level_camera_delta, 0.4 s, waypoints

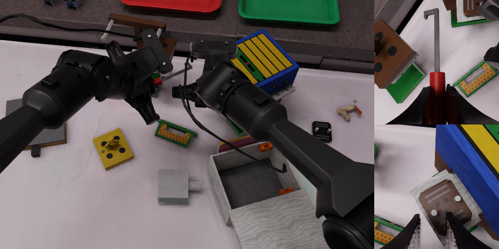R 55 608 438, 1 82 57, 100 0 -2, 23. L -73 570 428, 30 80 52, 48 34 -81, 14. Camera 752, 0 86 51, 100 0 0

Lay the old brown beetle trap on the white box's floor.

R500511510501501501501 L500500500500500500486
